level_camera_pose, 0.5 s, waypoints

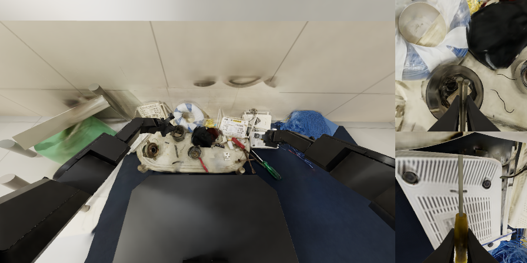R 460 684 336, 11 92 37, 22 -38 90, 13. L -155 606 379, 57 75 34, 50 2 -87, 8. Base. Camera 749, 0 86 51, 100 0 0
R615671334511592537522462590013 L461651345557575534550502413008 B500500500

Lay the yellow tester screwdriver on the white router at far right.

R618671335512592537523461589000 L463652349554566553569501428000
